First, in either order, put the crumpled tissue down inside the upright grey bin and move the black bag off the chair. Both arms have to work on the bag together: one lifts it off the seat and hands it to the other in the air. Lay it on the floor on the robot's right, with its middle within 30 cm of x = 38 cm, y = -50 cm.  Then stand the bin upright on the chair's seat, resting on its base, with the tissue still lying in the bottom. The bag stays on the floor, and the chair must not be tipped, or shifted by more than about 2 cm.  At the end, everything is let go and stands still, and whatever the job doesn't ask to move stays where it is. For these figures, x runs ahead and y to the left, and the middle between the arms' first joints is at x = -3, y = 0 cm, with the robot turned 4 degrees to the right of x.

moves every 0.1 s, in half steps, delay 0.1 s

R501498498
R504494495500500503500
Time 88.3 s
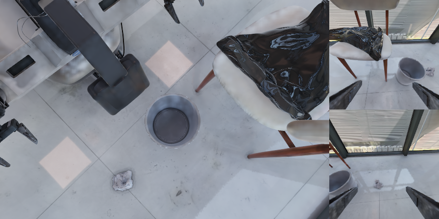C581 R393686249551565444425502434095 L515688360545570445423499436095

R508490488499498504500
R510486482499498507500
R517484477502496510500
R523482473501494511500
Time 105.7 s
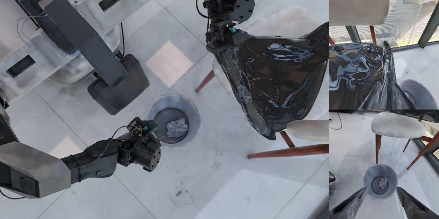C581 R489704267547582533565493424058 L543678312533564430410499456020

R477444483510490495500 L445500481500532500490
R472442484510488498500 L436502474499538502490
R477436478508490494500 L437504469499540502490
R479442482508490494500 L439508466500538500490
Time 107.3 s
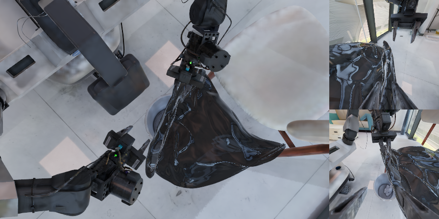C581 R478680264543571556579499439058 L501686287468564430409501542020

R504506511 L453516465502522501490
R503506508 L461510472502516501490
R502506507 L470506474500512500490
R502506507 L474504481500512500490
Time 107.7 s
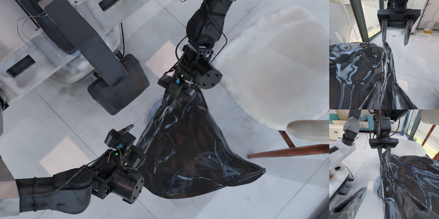C581 R479680264544571556580499439058 L495688281460564434414500552020

R502506507 L480504483500510500490
R500506506 L483502486500508500490
R500506506 L485502487500506500490
R500506506 L485502487498506499490
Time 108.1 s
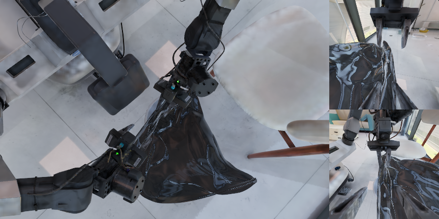C581 R479681265544570556580499440058 L491689278456564437417499556020

R500506506 L486502488498506499490
R499504504 L488502490500506500490
L492502493
L495500496
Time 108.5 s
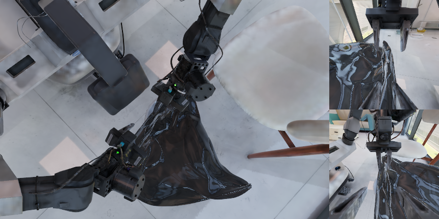C581 R479681266543571556580499440058 L489689277455564438419500559020

hold
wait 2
R515514510501496498500
R527526521501494496500
R524526521503494497500
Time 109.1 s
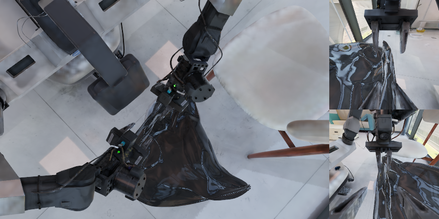C581 R480683266543570556580499440058 L489689277454564438419500559020

R516524522
R516520519
R514516517
R510516516
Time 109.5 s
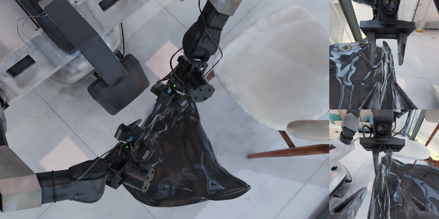C581 R484687270543569558581498442058 L488689277454564438419500559020

R508516512
R506514511
R506514511
R506512511500498500500
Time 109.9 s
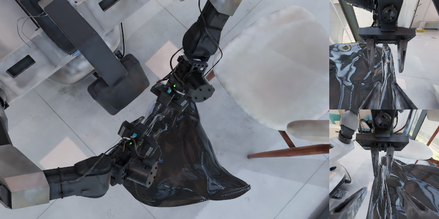C581 R486689272543569558581498442058 L488689277454564438419500559020

R505512510
R503508505500498500460
R503504503500498500460
R502502501500500500460
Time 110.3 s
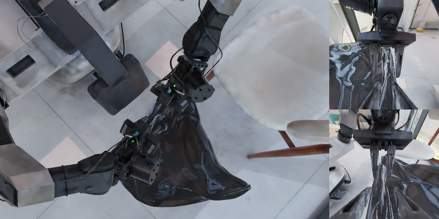C581 R486691273542569559582499443024 L489689277454564438419500559019

R500500500498500499476
R501500498500500497480
R503498497500500497480
R503498497498500499480
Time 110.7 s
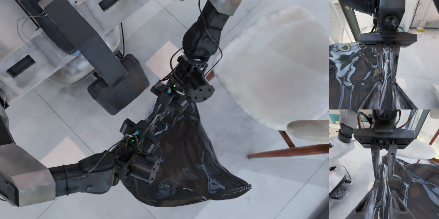C581 R486691274542569559582499443021 L489689277455564438419500559019

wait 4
L500500500500500500536
L500500500500500500536
L502502501500500500528
L503502500500500500508
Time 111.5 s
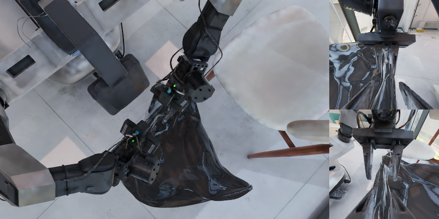C581 R486691273542569558582498443021 L488689277454563438420500560053

hold
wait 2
L511484512
L520466523
R489510488 L527446536
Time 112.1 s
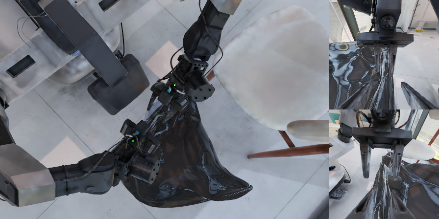C581 R486691273542569558582498443021 L489688279453564440420499560054

R480520477 L529438543
R481518479 L524452531
R478520465500504500490 L511472539497500497500
R471528454501506498490 L502486552498502496500
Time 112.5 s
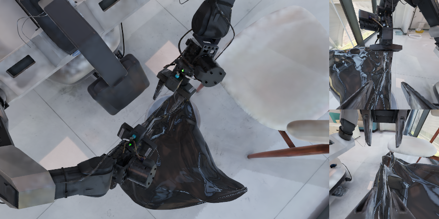C581 R483695270542569559582498443021 L493679286454564438420500560054

R470530455499506502490 L498490548
R468530454499508502490 L495506533497502497500
R466534450501508498490 L490526523497504497500
R462540443500510500490 L485542524500506497500
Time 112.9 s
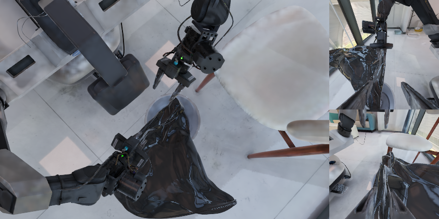C581 R477702261545569557580498440021 L492681293454564438421503561054

R476526464500508503490 L490528515
R476524464499508502490 L491532511500504497500
R471530457500508500490 L492540506498504496500
R462544446499512502490 L491552511503506497500
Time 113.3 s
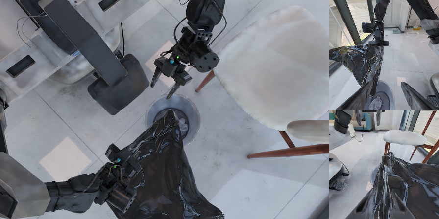C581 R472708253547569555576499435021 L490687295454564438423506563054

R476528466500508500490 L492536509
R474530469499508502490 L496534507503502497500
R470538461500510500490 L495540506498504496500
R461550450500512503490 L493550508500506497500
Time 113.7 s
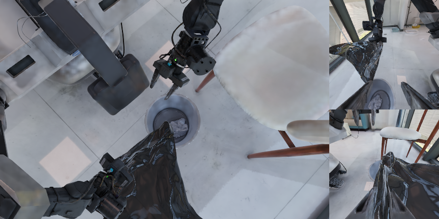C581 R468713246551569552573498431020 L490693295454564439424507565054

R474534469500508503490 L495536509
R473538474500508503490 L496534507503502497500
R469544468501510498490 L498536506500504497500
R459558459502512501490 L495546509501506498500
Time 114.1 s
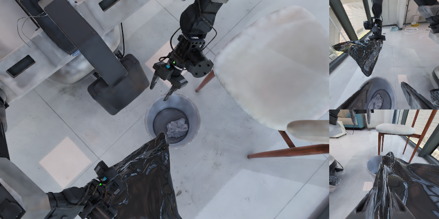C581 R462720238555569547567497426020 L489700296453565440426510567054

R470542477502506504490 L498534509
R473542479500506503490 L498534509501502498500
R470548474500508500490 L499536507498504499500
R461560466502512501490 L498544509500504497500
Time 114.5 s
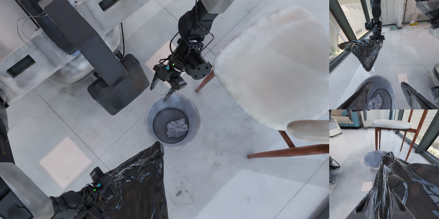C581 R457727233557569545564497423020 L489705297453565440428511568054

R470544482503508503490 L498532509
R471546485503506503490 L497530510503504500500
R469554481502508501490 L499534507501504498500
R461566472500510503490 L501542508500504497500
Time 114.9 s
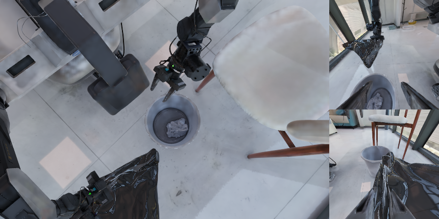C581 R452736228559569542560497420020 L489711298453565440429513569054

R471548488503506503490 L498530509
R471548491503506503490 L497530510
R471556488503508500490 L498530506498502499500
R463568484502510501490 L498538509500504497500
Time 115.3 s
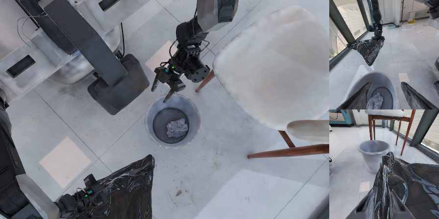C581 R446747224561569538555496417020 L489717298453565440431515570054

R470552495505506504490 L497528510
R472550499505506504490 L497526510
R474560496503506500490 L499528507500504500500
R468570491502508501490 L498534509
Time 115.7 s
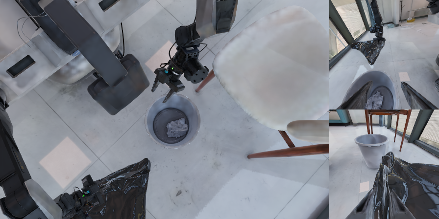C581 R442755223562570536552498415020 L489722299453565441432516571054

R473552501503506503490 L498526509501502498500
R477552502503504500490 L496524507
R479560500501506498490 L496526507498502499500
R470576501502508501490 L498532509
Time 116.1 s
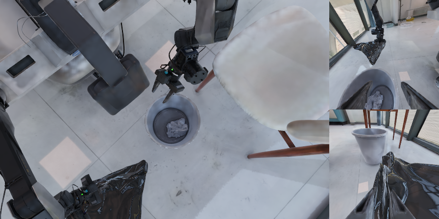C581 R438766221563570534549498413020 L489726300453565440433517572054

R477554509505504504490 L497524510
R479552509503504503490 L495522509501504498500
R482560506 L496524507
R477574509500504500490 L498528506
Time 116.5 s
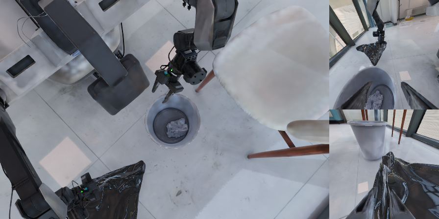C581 R434778222564570532546498411020 L489731300452565441434519573054

R478554513504504501490 L498520506
R481554513504504501490 L498520506500502500500
R485564508 L497520503
R484574510500504500490 L498526506500502500500
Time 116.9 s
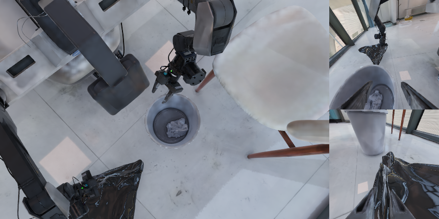C581 R431789223565570531544498410020 L488735301452565441435519573054

R482554518 L496518505
R484550518 L496522505500502500500
R491554511 L496526505
R496548505 L495532506500502497500
